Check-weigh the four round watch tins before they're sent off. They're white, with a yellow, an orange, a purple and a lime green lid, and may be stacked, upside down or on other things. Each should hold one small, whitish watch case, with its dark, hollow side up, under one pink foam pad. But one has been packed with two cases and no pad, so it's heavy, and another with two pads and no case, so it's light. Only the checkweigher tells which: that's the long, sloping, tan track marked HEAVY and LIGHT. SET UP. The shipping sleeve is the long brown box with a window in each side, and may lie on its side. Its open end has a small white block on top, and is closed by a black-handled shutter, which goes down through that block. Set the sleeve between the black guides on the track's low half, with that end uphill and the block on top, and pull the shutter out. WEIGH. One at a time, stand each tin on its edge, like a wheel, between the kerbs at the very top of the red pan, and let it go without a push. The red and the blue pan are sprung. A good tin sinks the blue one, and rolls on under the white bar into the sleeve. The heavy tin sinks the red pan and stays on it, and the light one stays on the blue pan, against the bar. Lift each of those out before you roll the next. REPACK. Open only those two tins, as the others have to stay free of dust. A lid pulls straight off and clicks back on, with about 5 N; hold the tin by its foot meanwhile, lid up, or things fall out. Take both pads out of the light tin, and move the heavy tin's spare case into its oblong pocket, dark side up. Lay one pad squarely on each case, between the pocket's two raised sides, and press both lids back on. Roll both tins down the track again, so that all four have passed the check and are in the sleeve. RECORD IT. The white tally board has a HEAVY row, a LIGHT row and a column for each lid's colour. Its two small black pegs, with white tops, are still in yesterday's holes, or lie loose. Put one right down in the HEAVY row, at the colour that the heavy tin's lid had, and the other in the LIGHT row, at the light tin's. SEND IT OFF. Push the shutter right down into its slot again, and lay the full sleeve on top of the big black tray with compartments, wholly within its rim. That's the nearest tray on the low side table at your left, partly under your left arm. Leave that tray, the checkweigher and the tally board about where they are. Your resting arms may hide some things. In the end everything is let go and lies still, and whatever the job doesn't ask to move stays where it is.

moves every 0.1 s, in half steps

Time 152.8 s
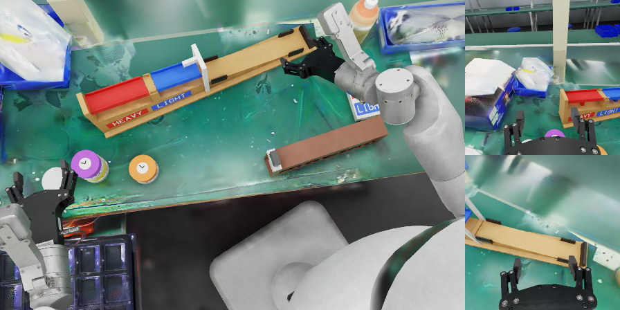C577 R528704352446557562576501565071e618697259 L412672280471525592596502529070e479698174

R509502479499484497500
R517504456501468496500
R530506450503464492495
R531512446501464491495
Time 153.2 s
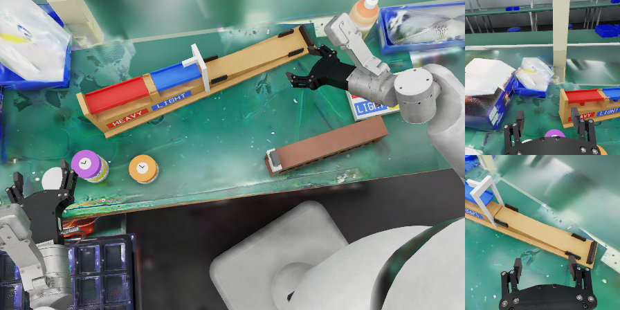C577 R531704343435557550561500580068e632690261 L412672280471525592596502529070e479698174

R530512448499464490500e602416524
R530512448499464490500e592412524
R531512449502462489500
R529514445500462488500
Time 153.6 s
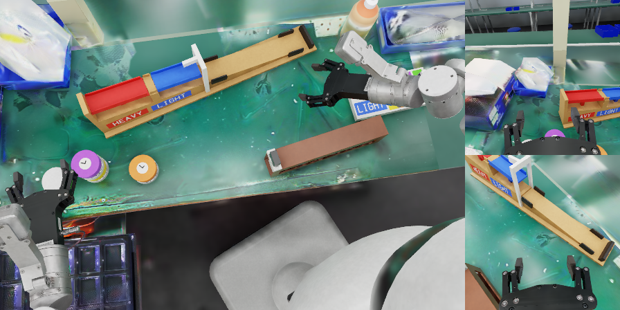C577 R535705333426560531537498593066e648674265 L412672280471525592596502529070e479698174

R531518446500464488500
R528516447499464490500
R528518447498464489500
R527516448499464490500
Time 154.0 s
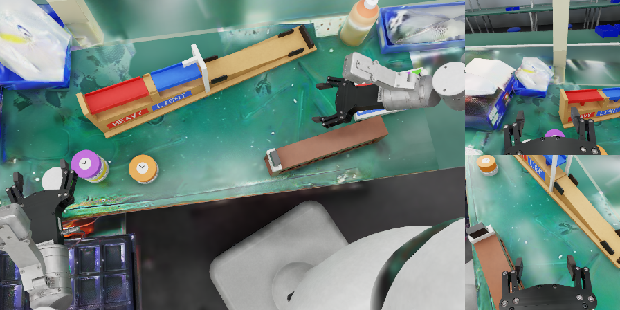C577 R539706321424564511511496599066e655661268 L412672280471525592596502529070e479698174

R527518448499464490500
R525520447499464487500
R515512469498480492500
R511510476500484493500
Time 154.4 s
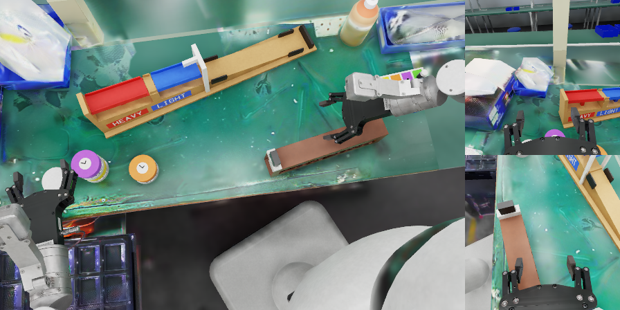C577 R543709313427569495490497599066e657654272 L412672280471525592596502529070e479698174

R512512470500478493500
R514514468500478493500
R509512482499488494500
R505512484499490494500
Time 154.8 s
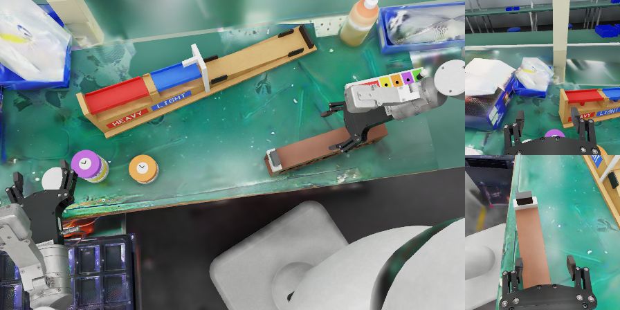C577 R545711308431572486478498598066e658650275 L412672280471525592596502529070e479698174

R504512486500490493500
R502512489500490493500
R502512489500490493500
R501510491502490494500
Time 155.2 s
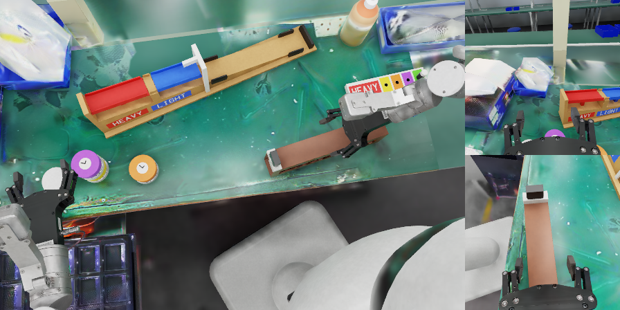C577 R545713305436575481471499596066e657647279 L412672280471525592596502529070e479698174

R501508491502492494500
R502508494501494496500
R499504497
hold
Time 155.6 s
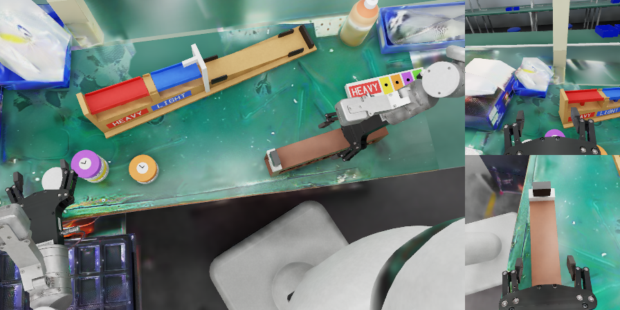C577 R545715304439576479468500595066e656645282 L412672280471525592596502529070e479698174

hold
hold
hold
R502514501
R502528501
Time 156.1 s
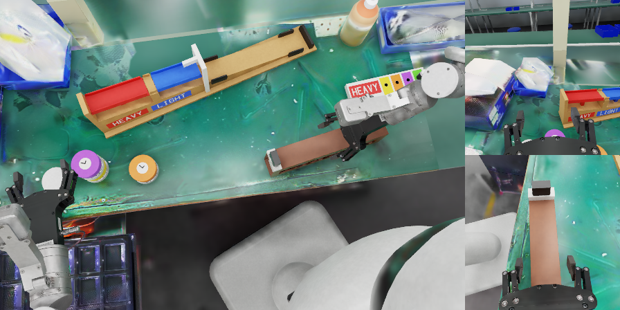C577 R545716304439576479468500595066e656645283 L412672280471525592596502529070e479698174

R498532499
R493526500
R490518501
R489512502
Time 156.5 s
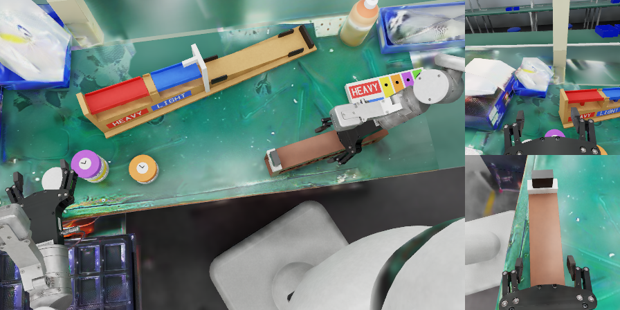C577 R545722303439577479468500595066e655647284 L412672280471525592596502529070e479698174

R492512502
R493512500
R496508499
R496508499
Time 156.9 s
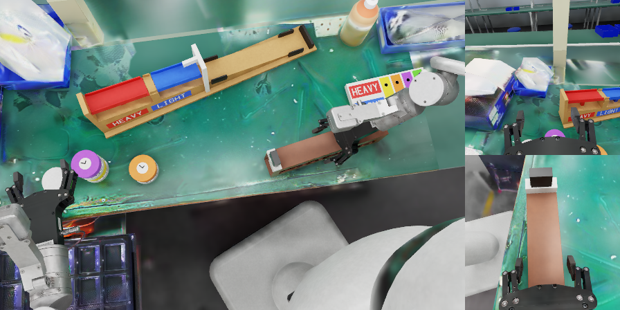C577 R544724304439576480468499595066e654650284 L412672280471525592596502529070e479698174

R497510498
R495506497500500500460
R498502499500500500460
R497500501500500500472
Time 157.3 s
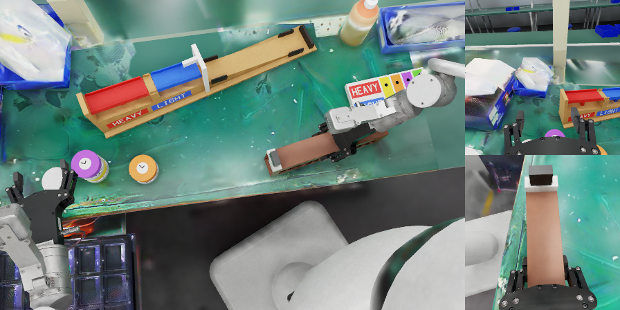C577 R543725303439577480468499595047e653651283 L412672280471525592596502529070e479698174

R498500499500500500480
R498500499499500502480
R500500500499500502480
hold
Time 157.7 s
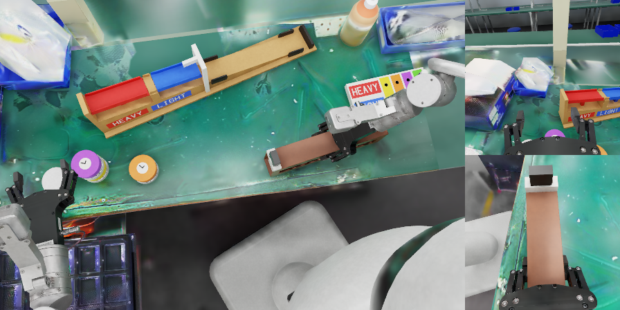C577 R543725304439576480468499595047e653651283 L412672280471525592596502529070e479698174

hold
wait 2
R501492498
R501484498
R500470500
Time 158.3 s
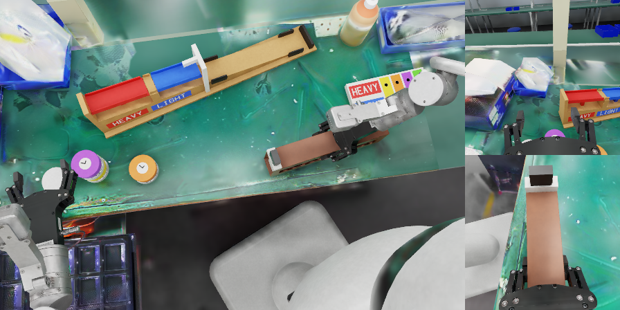C577 R543723303438576479468500595047e654650284 L412672280471525592596502529070e479698174

R500462500
R489454521500496500490
R478450541499496502490
R461450567503498507490
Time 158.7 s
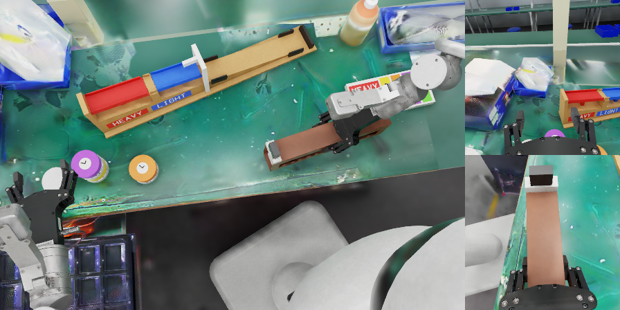C577 R541715307439576476466502594047e652651287 L412672280471525592596502529070e479698174

R456462571503498507490
R456468571502498508490
R453468572502498508490
R456474571503498507490
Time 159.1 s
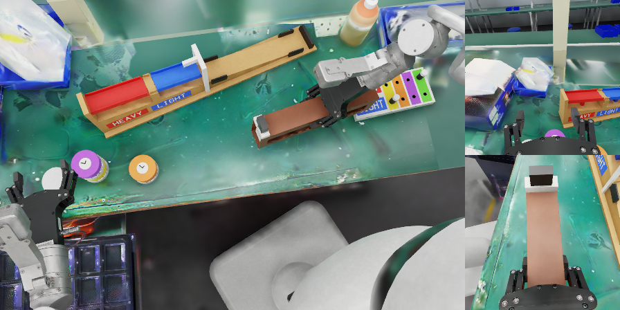C577 R534711320437574474464502593047e643660293 L412672280471525592596502529070e479698174

R455474569502498508490
R455478569500498507490
R455480569501498506490e448502547
R456480567501498506490e449490548
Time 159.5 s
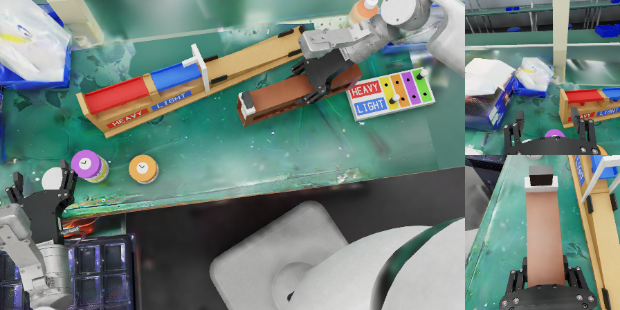C577 R526709332435571472462502593047e632665301 L412672280471525592596502529070e479698174

R460480572503498507490
R456482571501498506490
R456484567501498506490
R455486566501498506490e441480543
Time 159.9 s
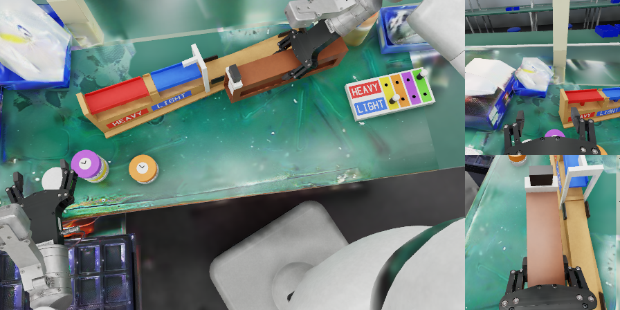C577 R519707345434569471461501592047e621665308 L412672280471525592596502529070e479698174

R458490564499498504490e444472542
R465490561502498504490
R472488544
R476500530
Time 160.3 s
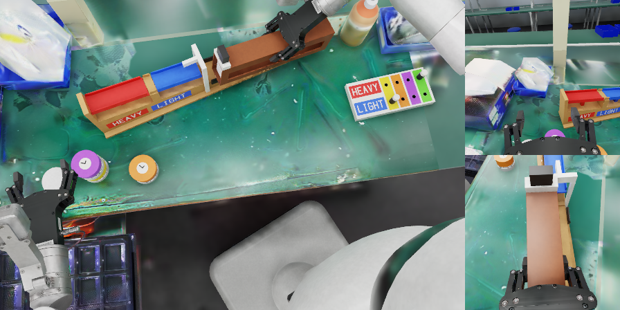C577 R513707355433568470460500592047e611661314 L412672280471525592596502529070e479698174

R481506526501500503490e472478517
R481508521e476474518
R489506524502500501490
R488500518
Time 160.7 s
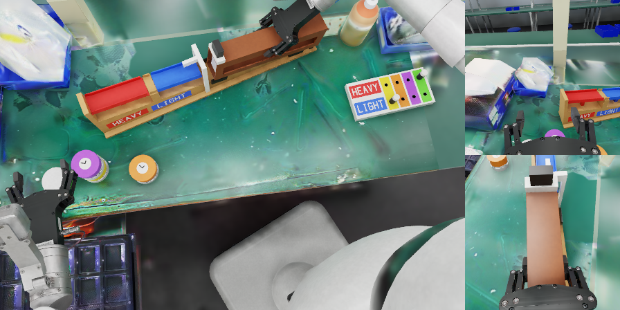C577 R510709359432567470459500591047e606659317 L412672280471525592596502529070e479698174

R490502512
R491502513
R491504513499498502490e482480512
R490504512e482476512
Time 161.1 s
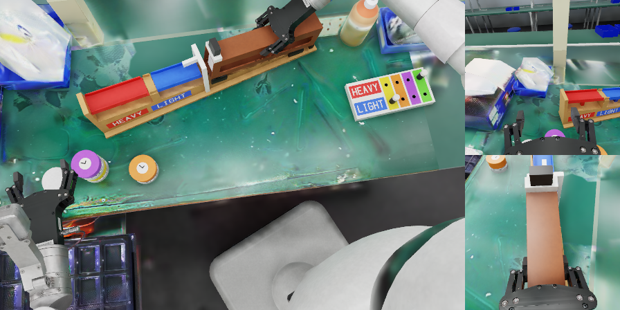C577 R509711360432566468459501591047e603657318 L412672280471525592596502529070e479698174

R496500514
R496494507
R498494503
R499496502
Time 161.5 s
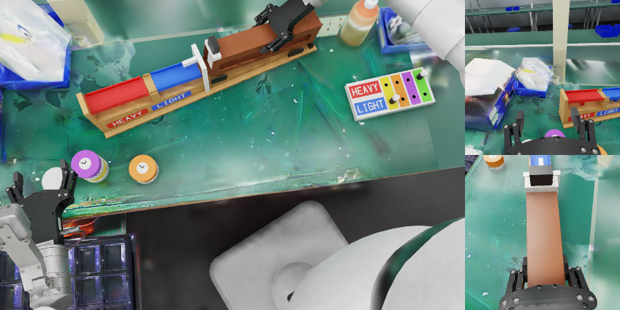C577 R508711362432566468459501591047e601656319 L412672280471525592596502529070e479698174

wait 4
R497500501
R494502498502500501490
R494508498
R495512497
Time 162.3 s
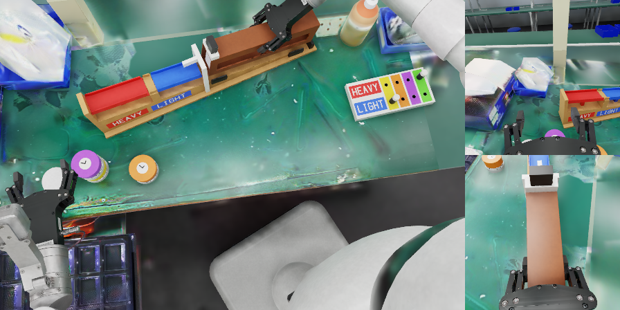C577 R507711362431566469459499591047e601656319 L412672280471525592596502529070e479698174

R498518496e499492504
R499518497e499490504
R502512501
R499510502
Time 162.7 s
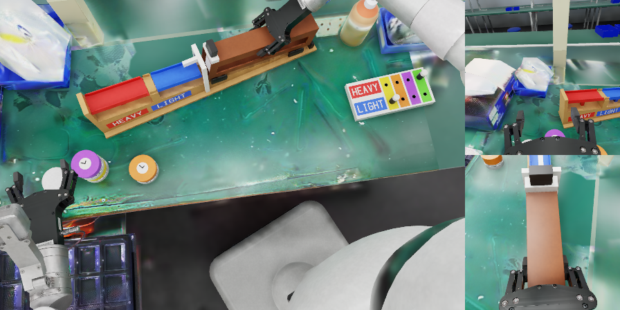C577 R507714361431566469459499591047e601655319 L412672280471525592596502529070e479698174

R497514498
R497516498
R499518497
R499518497e498492503
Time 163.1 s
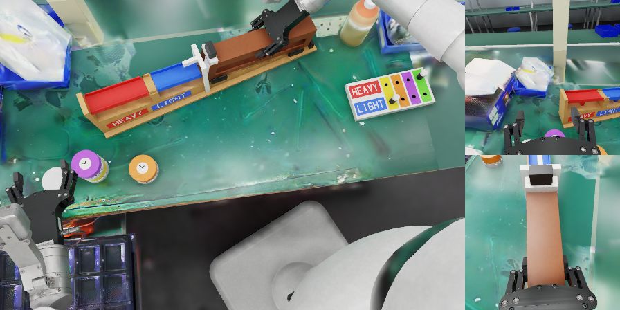C577 R506716361431565469459499591047e600656319 L412672280471525592596502529070e479698174

R499516497e499490504
R501508498
R499504497
R499504497
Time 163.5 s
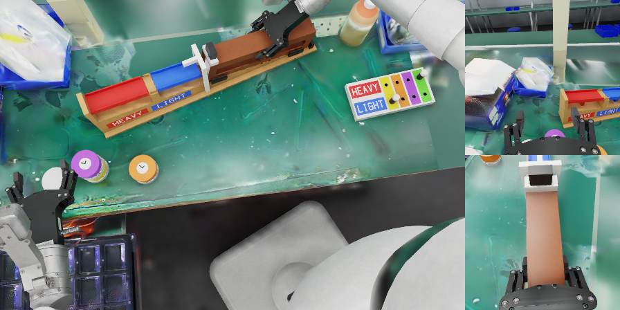C577 R506717361431565469459499591047e600654319 L412672280471525592596502529070e479697174

R499504497
R499504497
R499504497
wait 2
R498502499501500498516 L513518506484506499500
R498502499501500498516 L524538511469510496500
R506494502500500500513 L529540514465514499500
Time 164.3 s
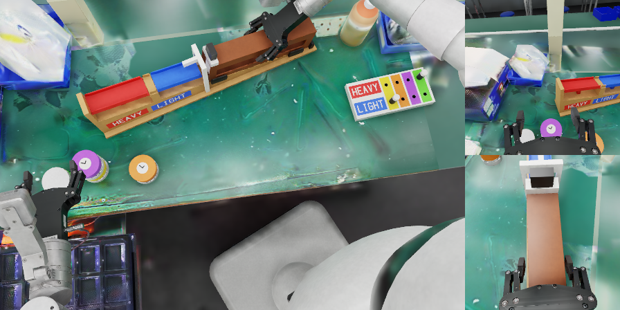C577 R506717361431566469458499591061e600654319 L415678281476539589597504525070e472695173

R516486508 L531540515465514499500
R527476513 L529542514462514499500
R533466519 L529540514462514499500
R526462515501516506500e560474496 L527540513465514499500
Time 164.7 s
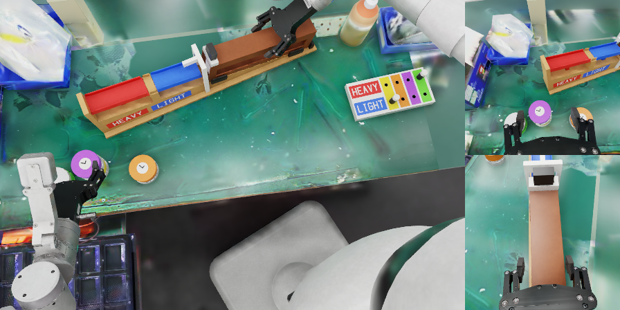C577 R510713363430565470460499592062e604652319 L422686284486561578599506513070e457685172

R519462508502532508500e591478485 L527540513465514499500
R517472492501534506460 L521552504457512500500e373342479
R504476479499534509460 L522556503452512500500e385342511
R493484471499534509472 L516556501451512502500e404352540
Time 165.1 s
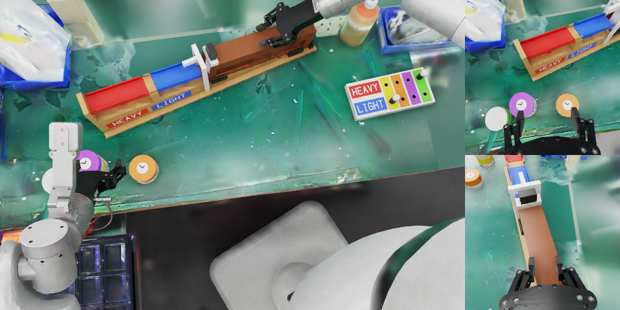C577 R509706361421560490485496599027e620650315 L429696287495579561600505502070e437662171

R493488471497536508491 L511548502457512503500e429374561
R489490469497534508500 L512542508458512501500e447390578
R489492469498534506500 L512542510458514501500e456388593
R485494469499534509500 L512542510456514502500e468386608
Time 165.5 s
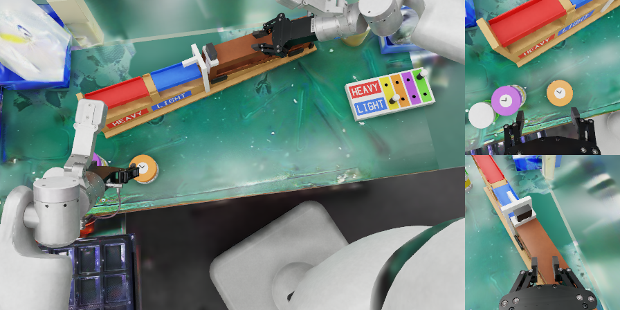C577 R506703357417554511512497599022e629651310 L434705288501592539600502492070e428643184

R483492467499534509500 L514544512456514502500e481388621
R484496466497534508500 L513542513467510503500e494422601
R481494466497532508500 L509538515481506504500e502462570
R480494465499532509500 L517544511492502502500
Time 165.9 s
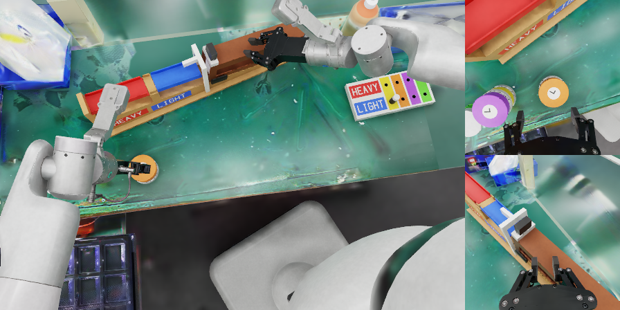C577 R502701352420549533538499593022e631655307 L438714290503598522599500486070e426632201

R475492465499532509500e484546487 L522548510
R474494464498532511500e474556488 L520552506
R472496463496534509500 L518554505e504498524
R470496461496534509500 L512534500e502484518
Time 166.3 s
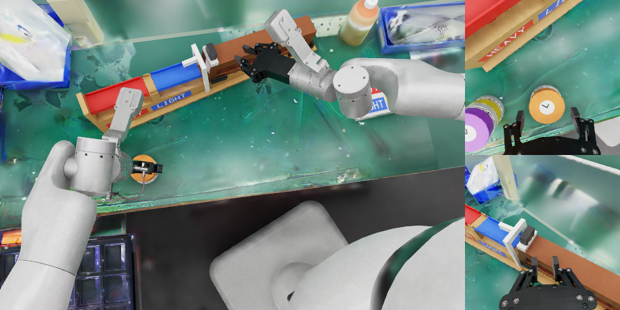C577 R498700347428544554561502579022e625665305 L442724292504598521599499486070e427634205

R466490464497532512500 L498510499
R467492466498532511500 L496498502
R466494468498532511500
R473496475497516508500 Le502474508
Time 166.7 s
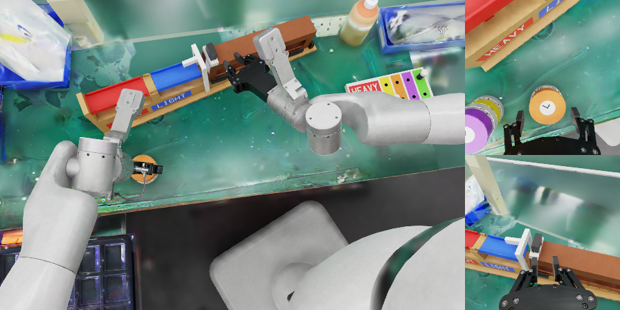C577 R492698342439540569577507564022e612677303 L442725292503598521599500486070e427632207

R476502482498514506500 Le502470511
R484500495501522506500e447546472 L497496501
R477502485498520506500e442548464
R485504490495512504500
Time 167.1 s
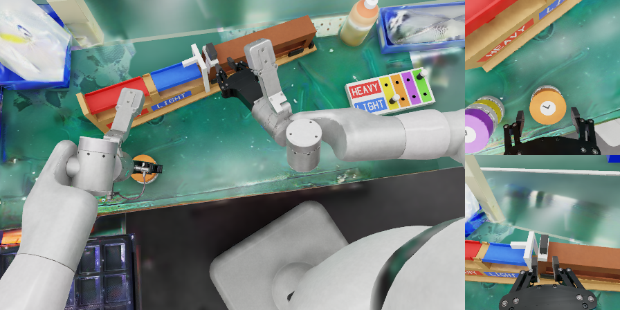C577 R489697340447538576584510554022e603684298 L442724292503598521599500486070e427629208

R487504498498510503500 Le503474509
R492502509501514503500 Le502470511
R490504505499514504500e464530467 L494496501
R487504506499514504500e462534459 L500500500
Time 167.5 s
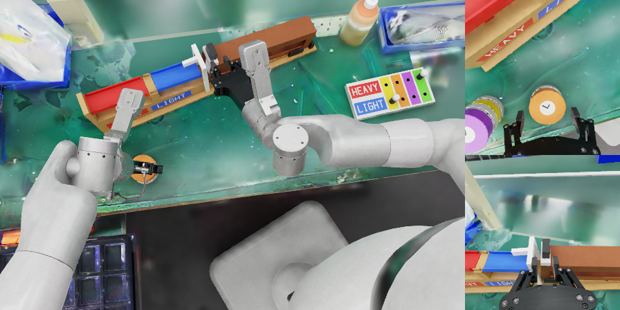C577 R487697342453536581588512546022e597688295 L442724292503598521599500486070e427626209

R489512502496514502500
R494508501497508501500
Re492512480 Le505480508
R502498504e499510483 Le503482507
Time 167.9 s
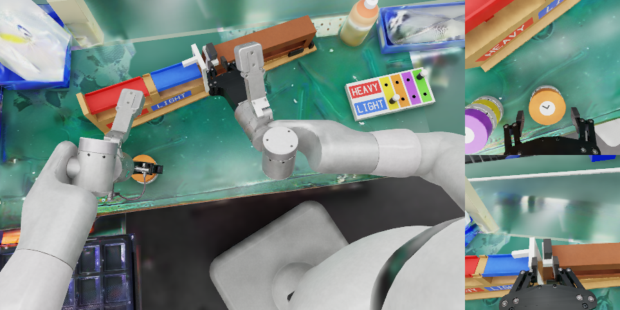C577 R486698342457536583590514541022e592691290 L442724292503598521599500486070e428625209

R501506498
R502502501
hold
hold
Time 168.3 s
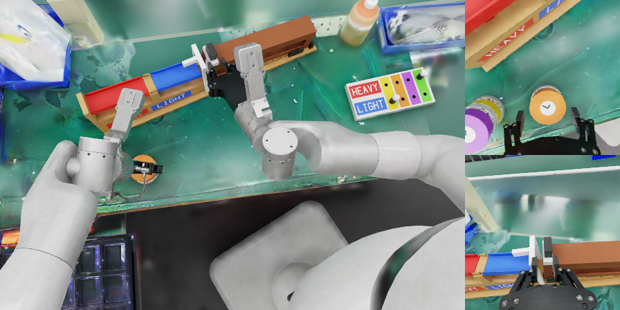C577 R486698342457537582590514541022e592692289 L442724292503598521599500486070e428624210

hold
hold
hold
hold
R500504514
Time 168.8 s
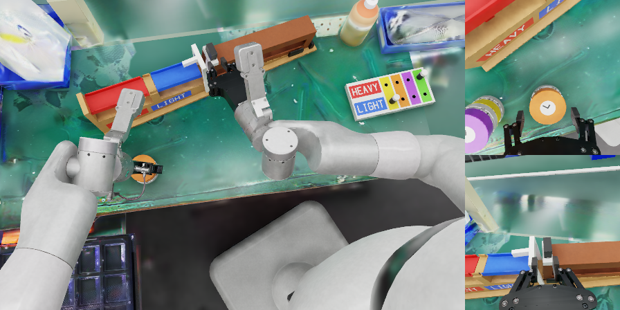C577 R486699342457537582590514541022e592692289 L442724292503598521599500486070e428624210

R500508529
R497512534e496508488
R491508528e490512482
R490514515
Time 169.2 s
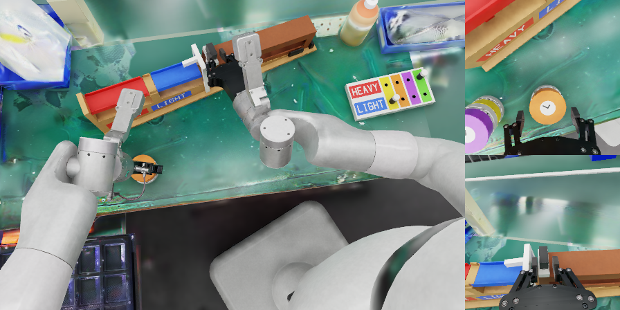C577 R485701348457537582590513541022e591693288 L442724292503598521599500486070e428624210

R492508512
R492504512
R491502513e489508483
R493500510e490512479
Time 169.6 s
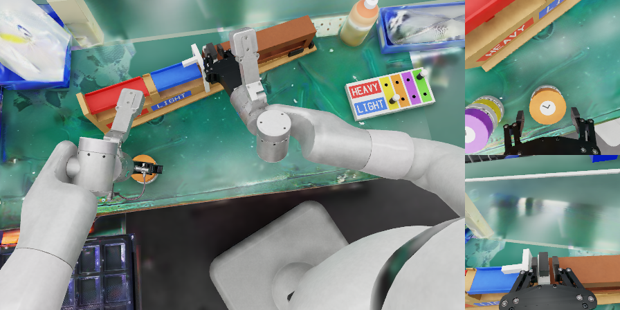C577 R484701351457536583590513541022e590693287 L442724292503598521599500486070e428624210

R495508504
R494508506
R496504507502500501483
R496498502501500503483
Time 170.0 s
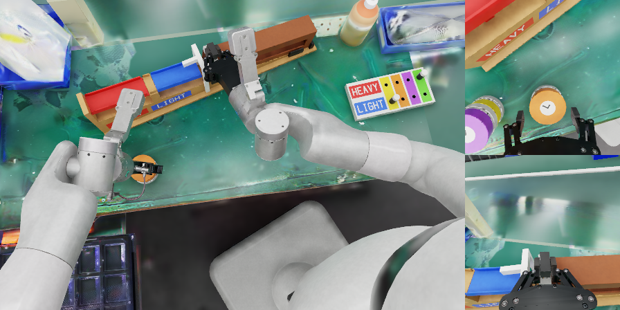C577 R483703351457536582590514541014e589694286 L442724292503598521599500486070e428624210

R497498501500500500491
R500498500500500500492
R500498500500500500492
R500498500500502500492
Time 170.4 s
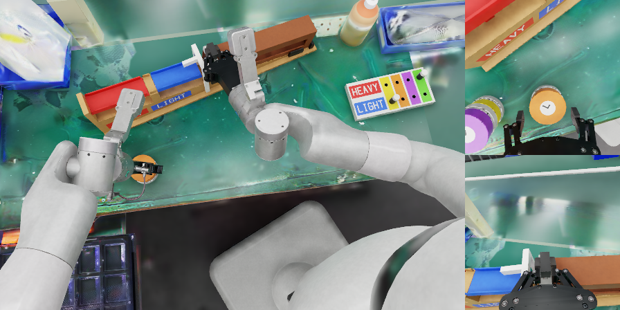C577 R483703351457536582590514541014e589694286 L442724292503598521599500486070e428624210

hold
hold
hold
hold
R502488501
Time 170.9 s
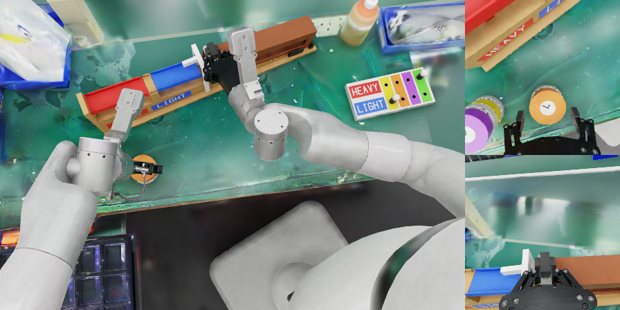C577 R483702351457537583590514541014e589694286 L442724292503598521599500486070e428624210

R503476502
R505458503
R507446504
R508428505e484506487
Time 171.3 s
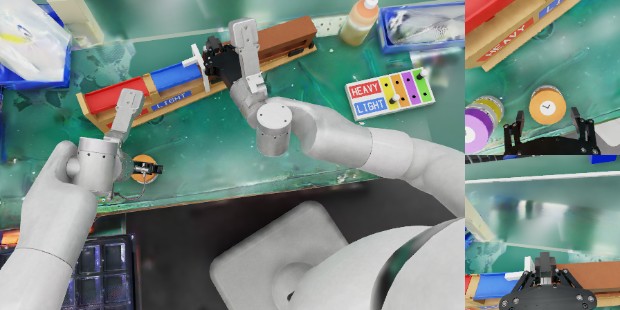C577 R484694352457537583590513541014e588693287 L442724292503598521599500486070e428624210

R510418507e478508483
R509420501
R507418500
R517440499498488492490
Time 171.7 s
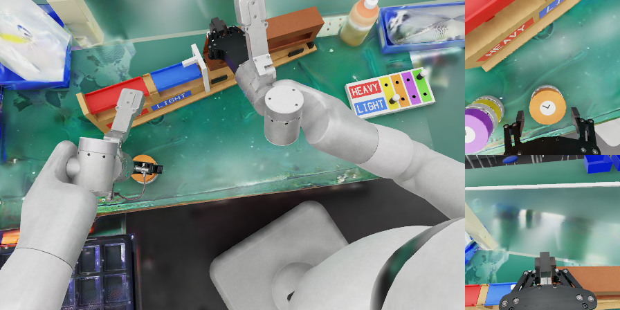C577 R486680352457539581590512542014e584693286 L442724292503598521599500486070e428624210

R528468494497478479490e506502499
R541496496499478473490e520506494
R539516487496476473490
R541524489497476472490
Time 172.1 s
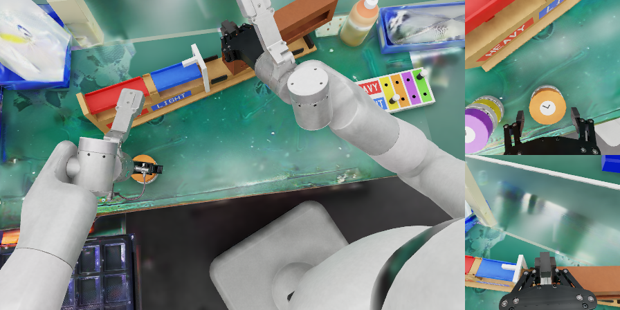C577 R493680350451549572582496558014e588693287 L442724292503598521599500486070e428624210

R542524494499478473490
R539526492497476472490
R539528492497476472490e566456560
R542522499500478471490
